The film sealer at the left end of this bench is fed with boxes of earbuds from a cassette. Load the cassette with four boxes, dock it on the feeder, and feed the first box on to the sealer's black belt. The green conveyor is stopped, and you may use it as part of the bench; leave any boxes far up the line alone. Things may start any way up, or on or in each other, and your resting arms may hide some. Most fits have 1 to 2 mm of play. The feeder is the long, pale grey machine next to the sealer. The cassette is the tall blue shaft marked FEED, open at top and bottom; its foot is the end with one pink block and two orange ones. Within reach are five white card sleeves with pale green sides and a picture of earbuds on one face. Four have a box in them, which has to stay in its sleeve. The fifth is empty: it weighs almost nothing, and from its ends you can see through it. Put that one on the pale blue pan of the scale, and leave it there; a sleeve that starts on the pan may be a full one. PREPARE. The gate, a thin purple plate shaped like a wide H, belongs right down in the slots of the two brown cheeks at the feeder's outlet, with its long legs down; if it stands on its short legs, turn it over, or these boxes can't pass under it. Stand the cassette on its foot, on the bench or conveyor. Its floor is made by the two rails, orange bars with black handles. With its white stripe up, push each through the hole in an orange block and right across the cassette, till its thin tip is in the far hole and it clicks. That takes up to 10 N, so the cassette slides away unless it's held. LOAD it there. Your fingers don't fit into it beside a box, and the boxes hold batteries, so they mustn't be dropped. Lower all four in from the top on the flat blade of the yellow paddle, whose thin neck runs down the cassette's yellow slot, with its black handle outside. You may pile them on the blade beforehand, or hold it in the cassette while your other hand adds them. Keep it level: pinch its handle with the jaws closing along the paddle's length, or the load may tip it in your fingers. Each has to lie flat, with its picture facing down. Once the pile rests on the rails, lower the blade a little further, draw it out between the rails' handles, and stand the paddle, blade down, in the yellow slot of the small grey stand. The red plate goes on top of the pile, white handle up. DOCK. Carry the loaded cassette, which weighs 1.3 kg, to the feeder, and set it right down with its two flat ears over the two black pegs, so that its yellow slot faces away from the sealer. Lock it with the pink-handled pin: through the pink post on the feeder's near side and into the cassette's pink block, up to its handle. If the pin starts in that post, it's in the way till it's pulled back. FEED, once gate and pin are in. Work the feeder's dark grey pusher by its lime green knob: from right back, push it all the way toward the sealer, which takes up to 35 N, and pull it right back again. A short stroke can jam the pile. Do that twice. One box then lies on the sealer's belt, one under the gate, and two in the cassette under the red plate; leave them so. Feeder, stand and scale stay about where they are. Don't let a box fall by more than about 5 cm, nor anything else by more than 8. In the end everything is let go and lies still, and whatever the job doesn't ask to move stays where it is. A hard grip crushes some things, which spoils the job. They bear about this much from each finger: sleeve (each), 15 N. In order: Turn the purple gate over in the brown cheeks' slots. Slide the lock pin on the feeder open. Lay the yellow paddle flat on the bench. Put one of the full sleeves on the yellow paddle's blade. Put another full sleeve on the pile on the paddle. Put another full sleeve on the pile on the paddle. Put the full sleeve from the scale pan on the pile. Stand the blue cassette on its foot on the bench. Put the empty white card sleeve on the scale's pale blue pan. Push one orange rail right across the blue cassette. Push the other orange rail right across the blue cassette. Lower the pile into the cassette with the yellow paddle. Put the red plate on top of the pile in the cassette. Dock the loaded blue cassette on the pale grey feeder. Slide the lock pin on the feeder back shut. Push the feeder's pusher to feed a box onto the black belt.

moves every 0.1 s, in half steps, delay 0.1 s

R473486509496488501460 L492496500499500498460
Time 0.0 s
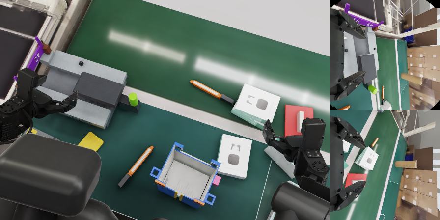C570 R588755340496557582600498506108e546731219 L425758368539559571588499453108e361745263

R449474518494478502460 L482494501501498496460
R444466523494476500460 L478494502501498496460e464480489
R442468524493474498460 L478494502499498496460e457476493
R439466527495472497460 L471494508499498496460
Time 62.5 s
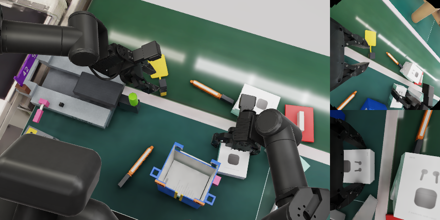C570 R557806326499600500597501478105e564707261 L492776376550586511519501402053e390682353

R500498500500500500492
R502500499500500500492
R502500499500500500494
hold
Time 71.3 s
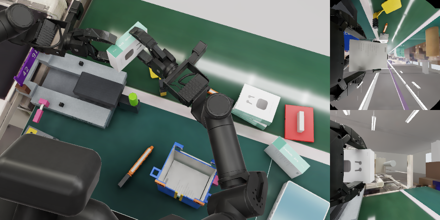C570 R471737397426496567497600503098e540730274 L473738383598502481501400498109e365695346

L516498498
L518498497
L518498497
L518498497
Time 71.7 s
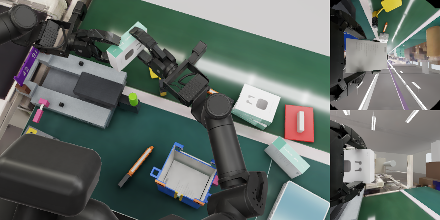C570 R471737397426496567497600503098e540730274 L476738382598502481501400498109e366696347

L511498501
L506496500
L502496501
L502496501
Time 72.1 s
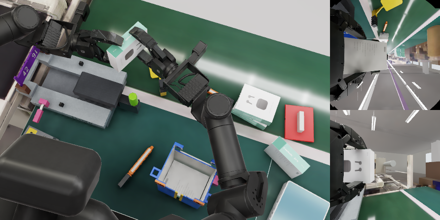C570 R471737397426496567497600503098e540730274 L477738382598502481501400497109e367696347

L502498501
L502498501
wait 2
L500500500500500500495
L500500500500500500495
L500500500500500500495
L500500500500500500492
L500500500500500500492
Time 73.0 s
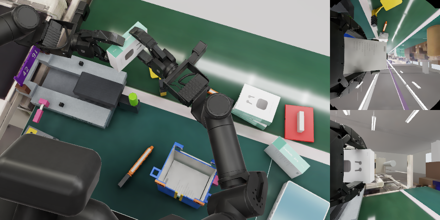C570 R471737397426496567497600503098e540730274 L478738382598501481501400497104e367696347

L500500500500500500492
L500500500500500500494
hold
hold
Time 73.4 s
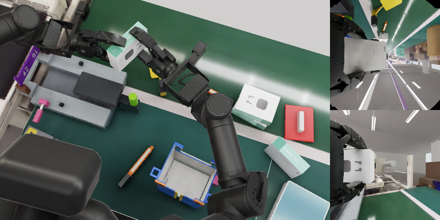C570 R471737397426496567497600503098e540730274 L478738382598501481501400497098e367696347

hold
L500500500500500500506
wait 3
R502500499501500502514 L501492504502500499500
R504500499501500502511 L500486508504500501500
R512502491500500500510 L498488509512502505500
R523506484499500498505 L497490505519504507500
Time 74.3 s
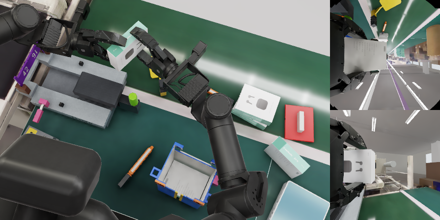C570 R471737396426495567496600503105e541730273 L478737382598503480502400495098e367695347

R529508478 L495494505521504509500
R529508478 L495496505522506511500
R541508466 L496498507519506509500
R552508455 L496498507519504507500
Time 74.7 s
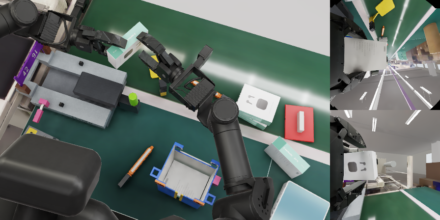C570 R476737392426495567497600504109e544729270 L477738383596514477509402481098e366691348

R546510463 L497500505514504507500
R527520478502494485500 L497500505514504507500
R515530486509486471500 L498504507517506510500
R525530493512482466500 L496506509520508511500
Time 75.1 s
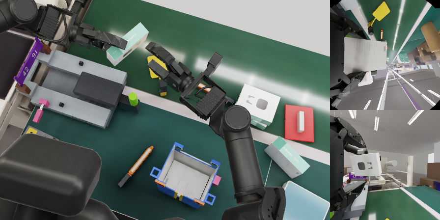C570 R482739386423499564503600506109e549727265 L476739384595522476514406470098e366689348

R529530492511482464500 L497506511520508511500
R535528493509484464500 L495508514520506511500
R536526488509482464500 L494510516520506511500
R544528488509482464500 L496510518519506509500
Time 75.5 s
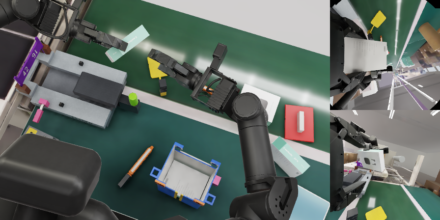C570 R486744383417511555523596514109e552721270 L475742385591532475520412457098e367686349

R549526489507482465500 L500510516519508509500
R552526486507482465500 L498514517520508511500
R552524486507482465500 L499514519520506511500
R560526486505482465500 L499518521519506509500
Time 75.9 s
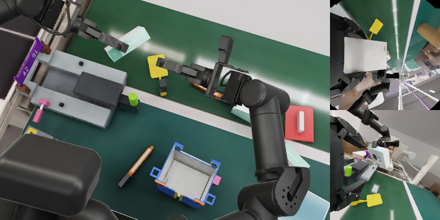C570 R495750380415531543545586526109e556711276 L474746389586545476525422443098e370683350

R564528485505480464500 L499520521519508509500
R571528485505480464500 L501522520520508511500
R573526485505480465500e507468511 L502520522522508511500
R574530484505480465500e506474509 L502522522522506511500
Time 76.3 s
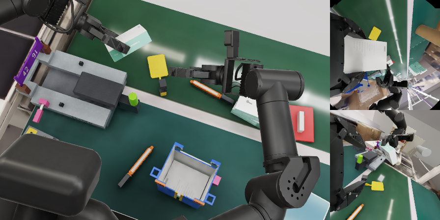C570 R507755376419550531559571538109e558703279 L474751392581555478527433431098e373682351

R572528483504480468500 L501524520519506509500
R549518489503488479500 L503514512512504505500
R551518490503490479500 L505514511510506506500
R564528485502484475500 L503522520515506509500
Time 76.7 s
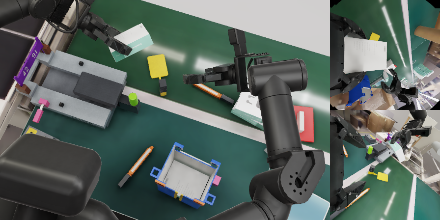C570 R518760374427564524566558548109e559698280 L474756395576562481528442423098e376682352

R555522488501486479500 L504516515512504507500
R557522489501488479500 L502520514512504507500
R567526486503484474500 L502528516515506509500
R559522488503488479500 L503524512512504507500
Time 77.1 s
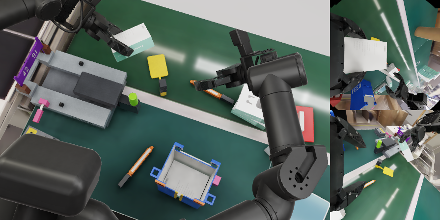C570 R529764371435574517568547557109e559695281 L475760398572568485528452417098e379682352

R558522486501486479500 L503528510512504507500
R569526486502482475500 L501536512513506509500
R559522488501486479500 L504532507510504506500
R560522486501486479500 L505530511512504505500
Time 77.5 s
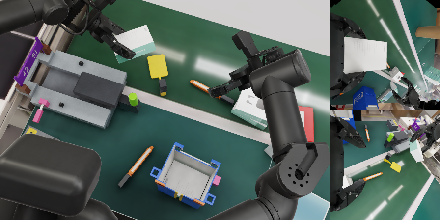C570 R540768369446583511567535565109e560693281 L475767400568573488527461412098e382683353

R571526485502482475500 L505532517515506509500
R560522486501486479500 L507526512512504507500
R560522486501486479500 L506528515512504507500
R570524483502482475500e502508493 L503534520515506509500
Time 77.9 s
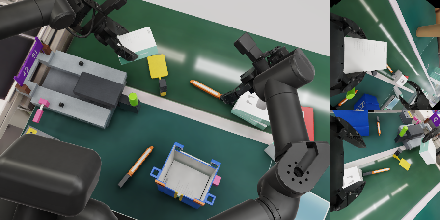C570 R551772367457590507563524574109e560692281 L477772403564577493526470408098e386685353

R560520484501488479500e502510493 L506528513512504507500
R556522485501486481500 L506530515512504507500
R568524484500480477500 L507538519517506508500
R557520483499486482500 L507532512512504507500
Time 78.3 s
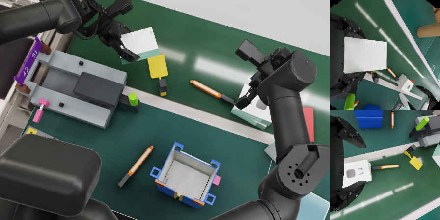C570 R562776365471596504556514582109e561692280 L478779406559581499523481405098e390686353

R554516484499488482500 L504532514510502508500
R556516485501486479500 L503530520512504507500
R554516486499488480500 L506532513512504507500
R536510488498492486500 L503520510507502504500
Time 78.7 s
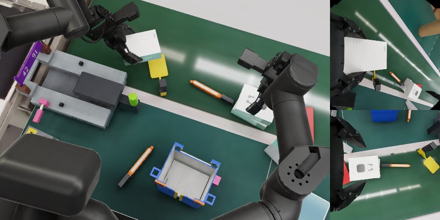C570 R572779362484599501548507587109e561692279 L479785409555584504521491403098e395689353

R528508490499494490500 L504516507505502503500
R530508490499492490500 L503516512507502504500
R532508489499494488500 L502518508505502505500
R527506491499496490500 L502514508505502503500
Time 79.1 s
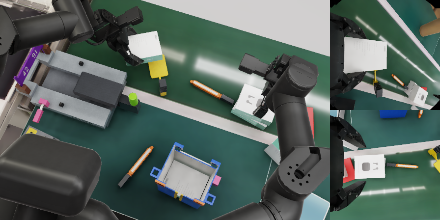C570 R577781361492600500543504590109e562692278 L480789410552585507520496402098e397691352

R521504492500496492500 L502510508
R521504492500496492500 L502510506505500503500
R521504492500496494500 L502510506
R521504492498496494500 L502510506502502501500
